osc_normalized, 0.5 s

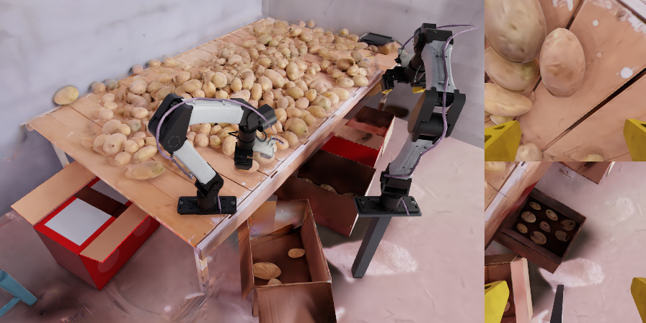R 269 -360 750, 44 -2 -90, -1 -100 2, 94. L 151 182 552, 34 5 -94, -94 9 -33, 75. Camera -747 198 1325, 75 -1 -66, -1 -100 0

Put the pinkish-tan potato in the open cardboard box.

[0.000, 0.000, 0.000, 0.000, 0.000, 0.000, -1.00, 0.005, 0.002, -0.001, -0.001, -0.013, -0.001, -0.59]
